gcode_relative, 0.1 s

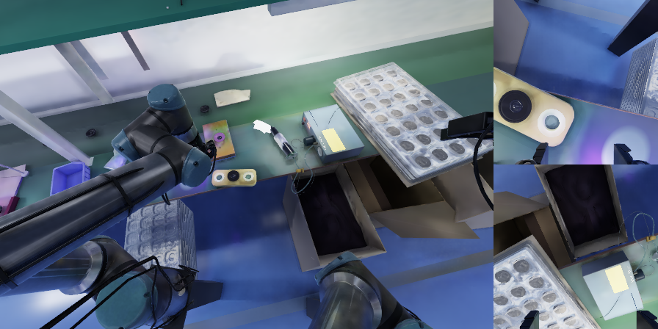R 376 -370 404, 47 3 -88, 2 100 5, 88. L 412 256 130, -2 -1 -100, -54 84 0, 62. Camera 77 -6 749, 49 14 -86, 14 -99 -8

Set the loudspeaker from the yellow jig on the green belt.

T2 G91 G1 X5.7 Y-14.6 Z-8.5 A0.2 B-0.3 C-1.9 S62.2
